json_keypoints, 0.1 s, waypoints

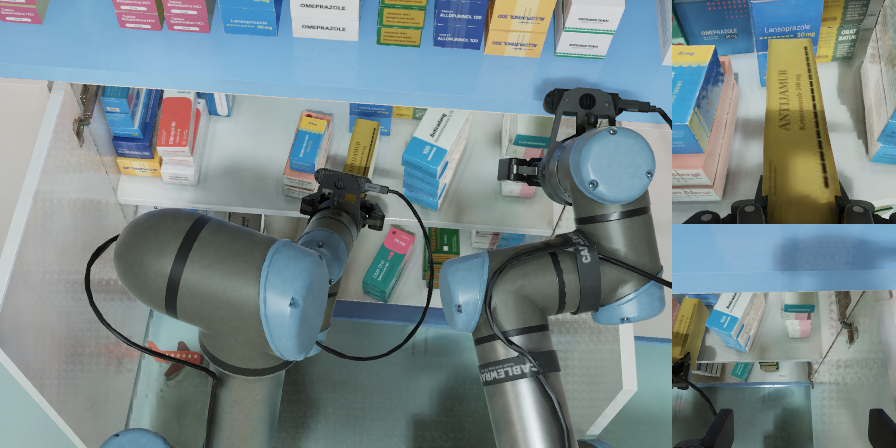R 372 -292 791, 50 0 -87, -1 -100 0, 87. L 513 -26 446, 74 -12 -67, -15 -99 0, 38. Camera -280 -70 1839, 47 4 -88, 9 -100 0
{"right": {"points": [311.9, -291.9, 895.1, 372.3, -238.5, 791.3, 371.3, -345.8, 791.0]}, "left": {"points": [424.5, -12.1, 525.5, 508.5, -54.8, 445.7, 517.5, 2.8, 445.6]}}

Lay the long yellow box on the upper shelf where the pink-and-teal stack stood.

{"right": {"points": [311.9, -291.9, 895.2, 372.3, -238.4, 791.3, 371.3, -345.8, 791.0]}, "left": {"points": [420.7, -12.2, 543.2, 507.9, -35.1, 463.4, 510.8, -15.3, 463.4]}}
